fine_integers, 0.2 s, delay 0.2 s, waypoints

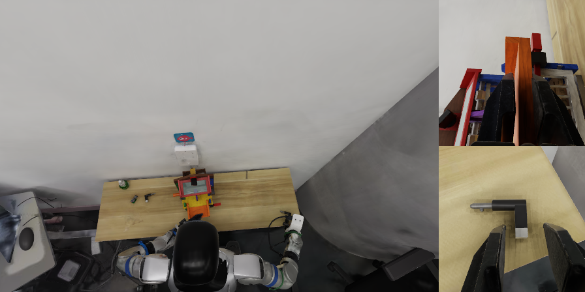R 186 -409 24, 67 -21 -71, -29 -96 0, 29. L 195 21 127, 62 -79 0, 0 0 -100, 10. Camera 30 -40 1205, 43 -2 -90, -1 -100 2
18603,-40908,2394,27737,-4093,11389,2950,19498,2147,12661,-6408,18375,-18421,1002

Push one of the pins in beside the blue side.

19108,-40910,1786,27775,-3858,11394,2874,19545,2184,12648,-6410,18324,-18454,0
